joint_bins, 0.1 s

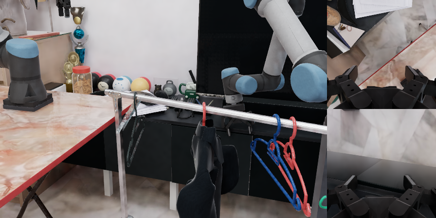R joints -145 -37 110 -157 -100 213, 381 -226 550, 1 -21 -98, -4 98 -21, 85. L joints -205 -118 117 -89 -90 19, 325 594 1061, 0 0 -100, -69 -72 0, 85. Camera -1286 -336 1213, 91 26 -32, 27 -96 0

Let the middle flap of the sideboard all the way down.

128 130 127 127 128 128 255 128 128 128 128 128 128 255
